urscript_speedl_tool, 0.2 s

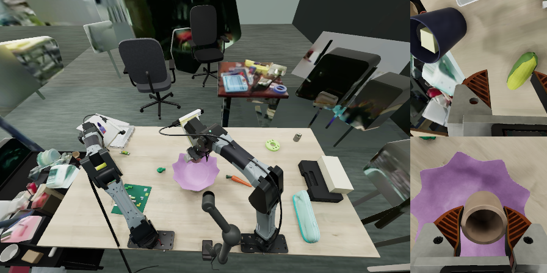R -50 659 453, -25 92 31, 78 0 62, 59. L -625 803 548, -39 91 12, 79 40 -47, 65. Camera 877, -1 75 66, 100 1 0

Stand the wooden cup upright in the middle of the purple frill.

speedl(in_tool([-0.058, -0.053, 0.034, 0.05, -0.12, -0.15]), a=5) # right
rq_move(129) # right
speedl(in_tool([0.000, 0.000, 0.000, 0.00, 0.00, 0.00]), a=5) # left
rq_move(104) # left
